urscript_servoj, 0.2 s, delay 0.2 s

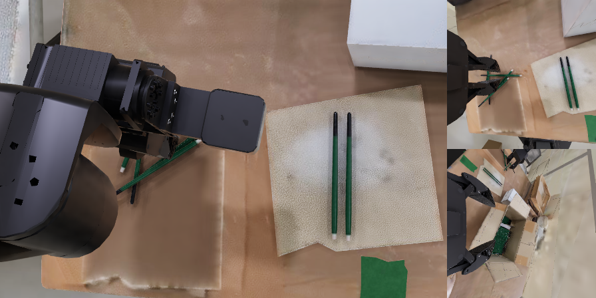R joints 4 -8 -47 -129 33 48 93, 372 -446 242, 74 30 -60, 38 -93 -1, 92. L joints -54 19 -90 -92 -33 68 -80, 399 67 25, 2 11 -99, -98 19 0, 18. Camera 297 -207 698, 11 30 -95, 3 -95 -30
servoj([0.0699, -0.1345, -0.8144, -2.2599, 0.5695, 0.8371, 1.6315]) # right
rq_move(0) # right
servoj([-0.9433, 0.3281, -1.5702, -1.6014, -0.5701, 1.1833, -1.3878]) # left
rq_move(205) # left

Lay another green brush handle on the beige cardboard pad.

servoj([-0.9339, 0.3138, -1.5676, -1.5765, -0.5691, 1.1780, -1.3765]) # left
rq_move(255) # left
